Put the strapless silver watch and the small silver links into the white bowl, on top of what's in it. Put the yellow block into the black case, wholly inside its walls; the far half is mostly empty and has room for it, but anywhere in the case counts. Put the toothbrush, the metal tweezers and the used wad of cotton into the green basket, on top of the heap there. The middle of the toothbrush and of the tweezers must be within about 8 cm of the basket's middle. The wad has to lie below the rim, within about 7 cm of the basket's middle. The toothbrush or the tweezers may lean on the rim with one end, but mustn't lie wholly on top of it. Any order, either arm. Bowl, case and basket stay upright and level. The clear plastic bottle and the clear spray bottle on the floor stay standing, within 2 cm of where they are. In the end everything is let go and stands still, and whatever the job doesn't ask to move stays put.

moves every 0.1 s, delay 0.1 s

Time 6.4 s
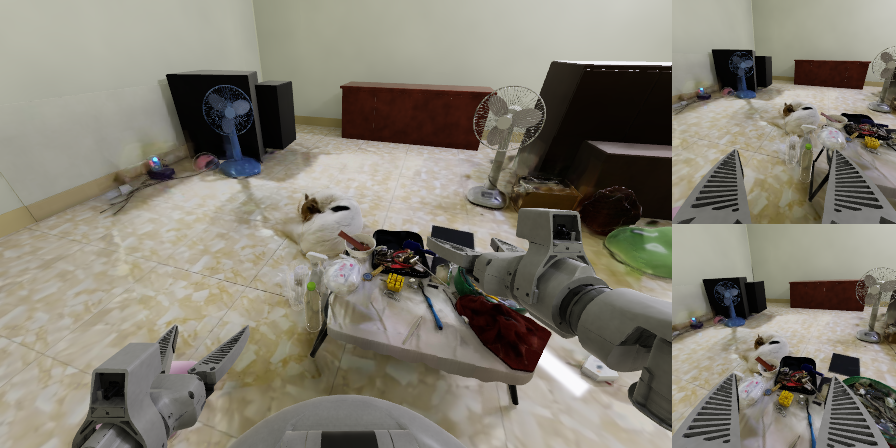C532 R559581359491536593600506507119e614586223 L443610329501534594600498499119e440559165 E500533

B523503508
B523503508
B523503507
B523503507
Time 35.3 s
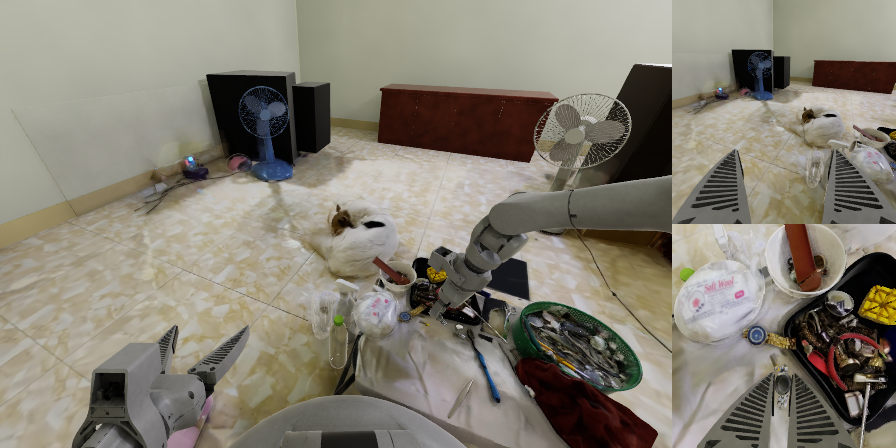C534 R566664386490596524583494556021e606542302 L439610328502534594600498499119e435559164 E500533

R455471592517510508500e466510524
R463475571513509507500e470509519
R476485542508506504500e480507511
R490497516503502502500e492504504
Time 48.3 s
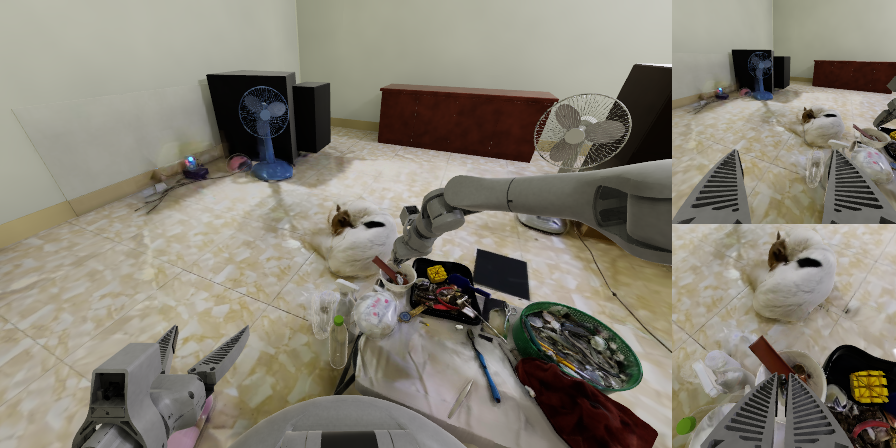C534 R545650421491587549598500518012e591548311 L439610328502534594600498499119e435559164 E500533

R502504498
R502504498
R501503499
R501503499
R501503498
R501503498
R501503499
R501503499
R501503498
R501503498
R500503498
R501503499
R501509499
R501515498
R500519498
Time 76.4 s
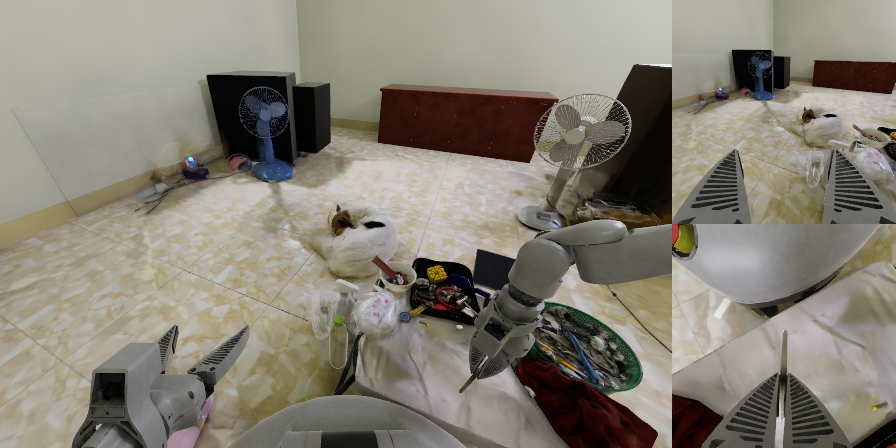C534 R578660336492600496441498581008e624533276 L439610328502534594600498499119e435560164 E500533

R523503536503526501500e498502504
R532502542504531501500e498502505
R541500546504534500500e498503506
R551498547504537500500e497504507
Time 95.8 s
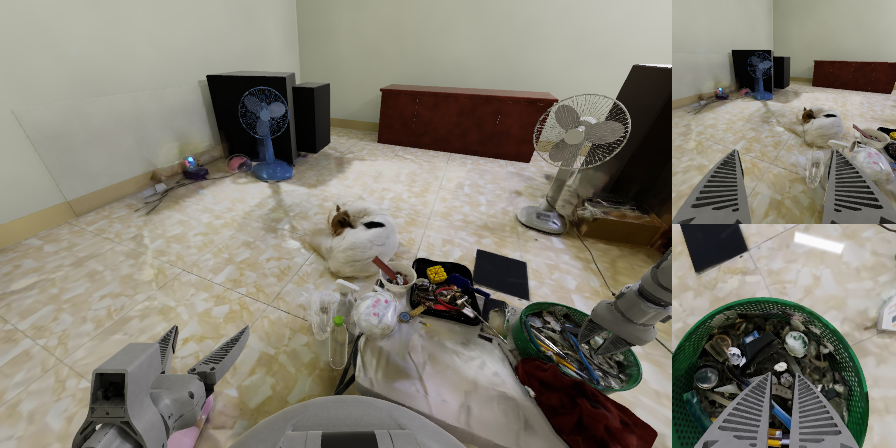C534 R664669357508598516564507424028e620552281 L439610328502534594600498499119e435560164 E500533

R502487502
R502483504
R501482504
R500482504
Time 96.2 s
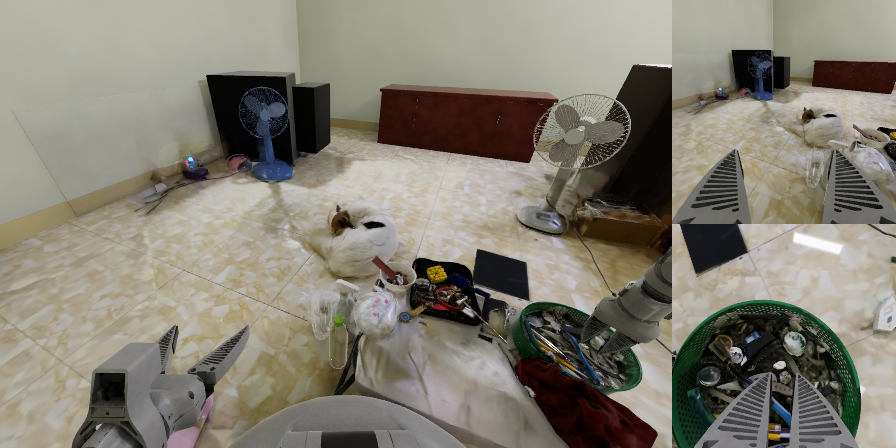C534 R664665357509598516564506424028e621550280 L439610328502534594600498499119e435560164 E500533

R499481506501500500540
R499481508501500500540
R498481509501500501525
R498482508501500501506
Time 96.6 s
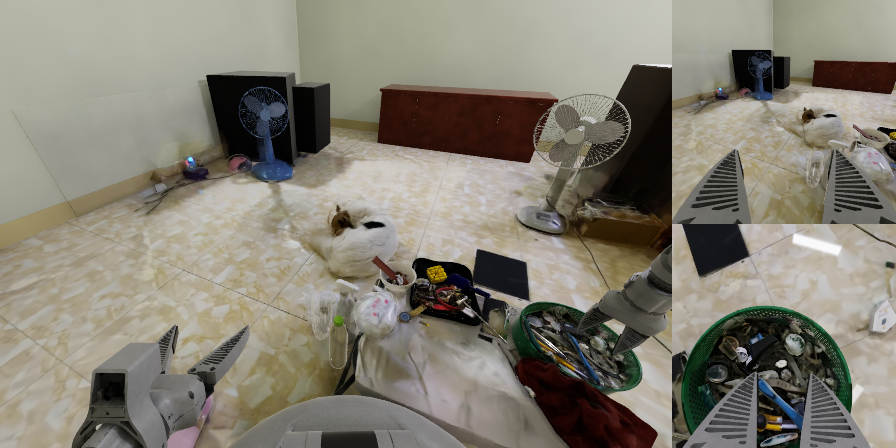C534 R664659357509598515564506424066e622548279 L439610328502534594600498499119e435560164 E500533

R499482508
R498481508
R498486507e502490498
R497486508
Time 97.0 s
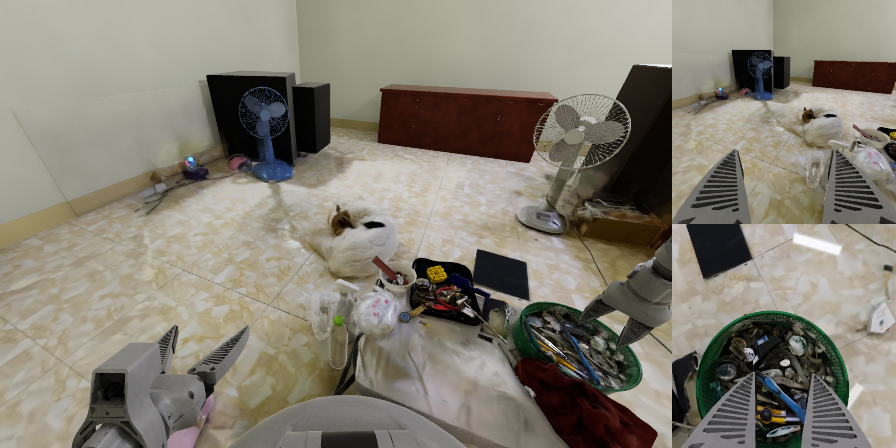C534 R664654358509599515564506424069e622546279 L439610328502534594600498499119e435560164 E500533

R497481513
R497481513
R497483510
R497482510
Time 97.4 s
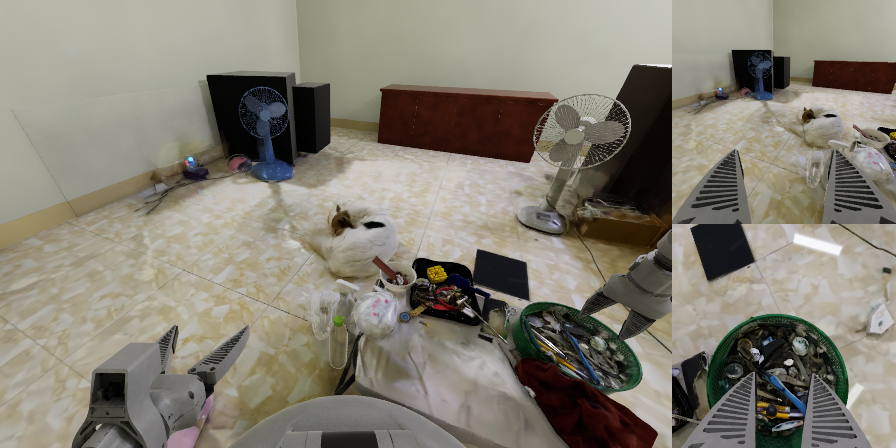C534 R663649360509598515564506424069e622543280 L439610328502534594600498499119e435560164 E500533

R497482510
R497482511
R498487509
R498493506
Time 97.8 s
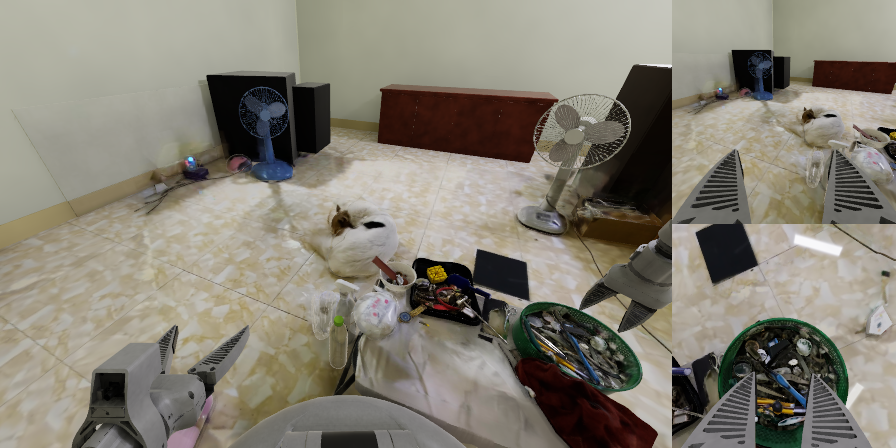C534 R662644362509598515564506424069e622541281 L439610328502534594600498499119e435560164 E500533

R499496504
R499497504
R500497504
R500497504
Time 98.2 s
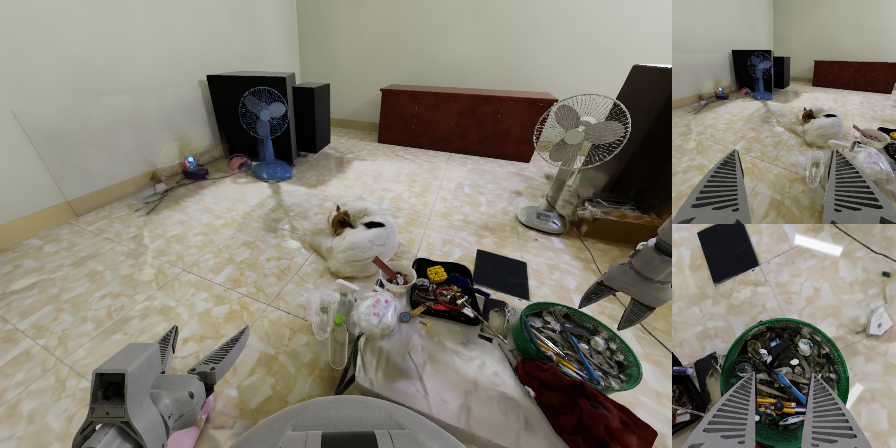C534 R662643362508598515565506424069e622541281 L439610328502534594600498499119e435560164 E500533

R500497504
R500497504
R500497504
R500497503
R500498502
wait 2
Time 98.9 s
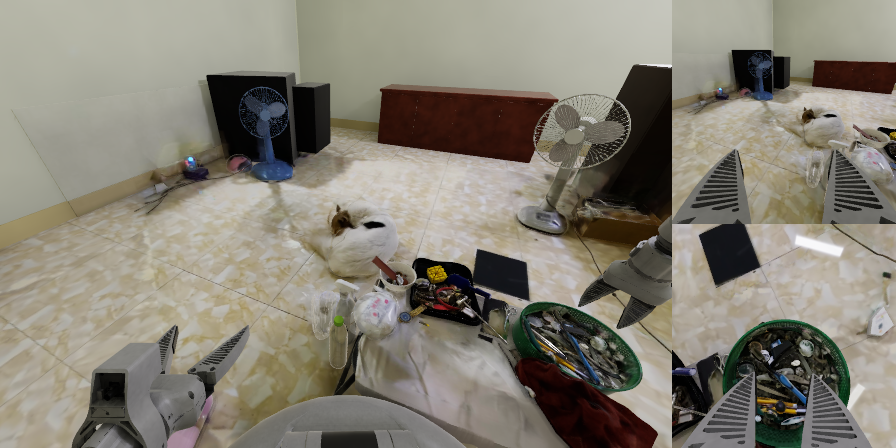C534 R662643363508598516564507424069e622541281 L439610328502534594600498499119e435560164 E500533

hold
hold
hold
hold
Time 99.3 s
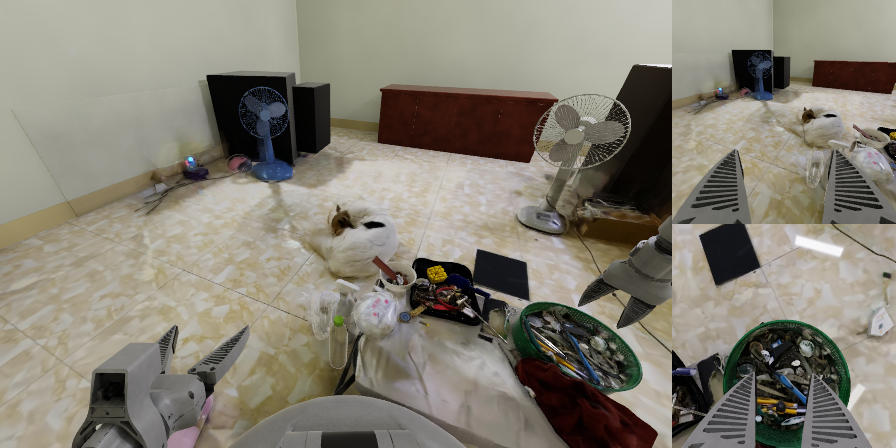C534 R662643363508598516564507424069e622541281 L439610328502534594600498499119e435560164 E500533

hold
hold
hold
hold
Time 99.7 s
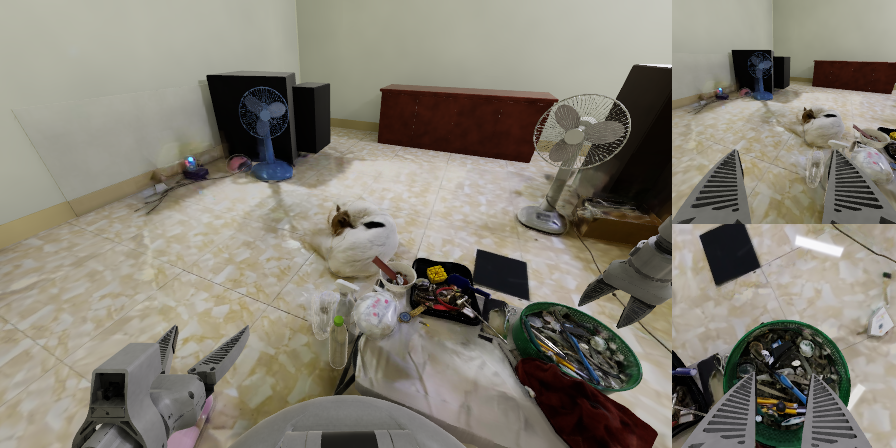C534 R662642363508598516564507424069e622541281 L439610328502534594600498499119e435560164 E500533

hold
hold
hold
hold
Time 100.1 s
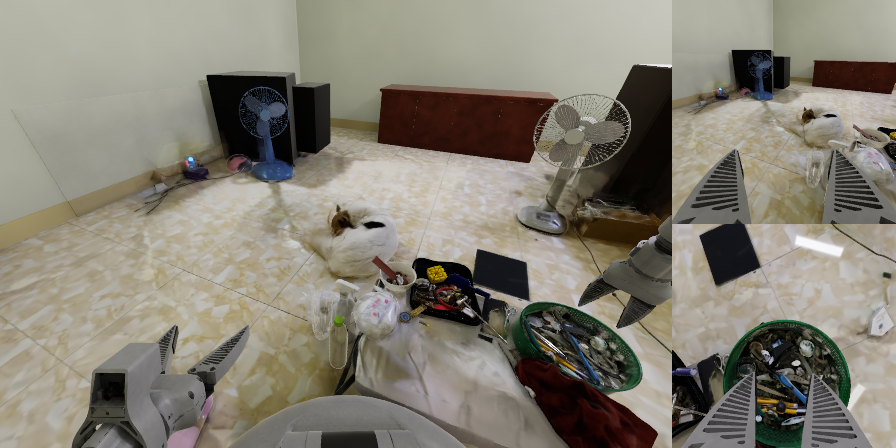C534 R662642363508598516564507424069e622541281 L439610328502534594600498499119e435560164 E500533

done
